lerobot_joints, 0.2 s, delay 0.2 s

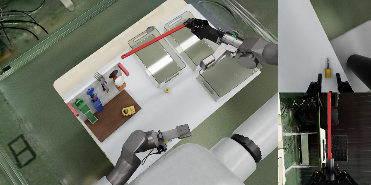R joints 2 102 -60 -95 -7 -14 -53, 420 -479 303, 96 26 -12, 14 -4 99, 18. L joints -25 6 80 -93 34 49 -67, 157 -142 39, -16 -32 -93, -90 43 1, 30. Camera 109 34 1206, 23 -20 -95, -64 -77 0
{"right_j1.pos": 2.1, "right_j2.pos": 102.4, "right_j3.pos": -59.9, "right_j4.pos": -95.1, "right_j5.pos": -7.1, "right_j6.pos": -14.3, "right_j7.pos": -53.2, "right_grip.pos": 25, "left_j1.pos": -24.5, "left_j2.pos": 6.1, "left_j3.pos": 79.9, "left_j4.pos": -93.1, "left_j5.pos": 34.0, "left_j6.pos": 49.3, "left_j7.pos": -66.7, "left_grip.pos": 43}

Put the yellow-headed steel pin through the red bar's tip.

{"right_j1.pos": 2.4, "right_j2.pos": 96.5, "right_j3.pos": -57.6, "right_j4.pos": -83.2, "right_j5.pos": -18.1, "right_j6.pos": -23.1, "right_j7.pos": -59.2, "right_grip.pos": 0, "left_j1.pos": -26.1, "left_j2.pos": 5.9, "left_j3.pos": 81.5, "left_j4.pos": -92.2, "left_j5.pos": 31.9, "left_j6.pos": 49.7, "left_j7.pos": -65.3, "left_grip.pos": 43}
